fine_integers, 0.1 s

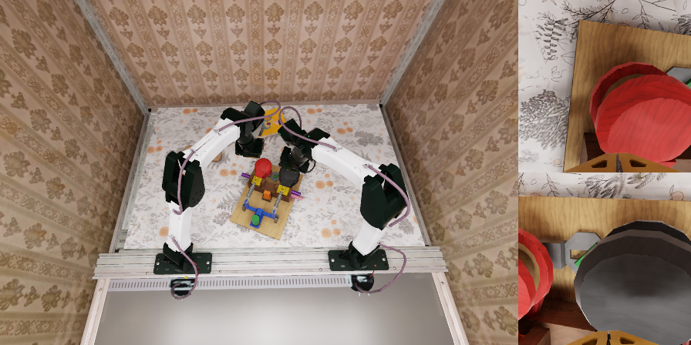R 314 -78 134, 23 18 -96, -32 -91 -25, 0. L 367 47 138, 10 -21 -97, -23 -96 18, 0. Camera -169 16 958, 49 2 -87, -1 -100 -3
31418,-7802,13352,-28564,5203,-2806,0,36682,4653,13801,29199,-3207,1834,0

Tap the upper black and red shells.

31051,-8672,12467,-29023,5542,-2617,0,35909,2707,13659,28700,-5159,1507,0
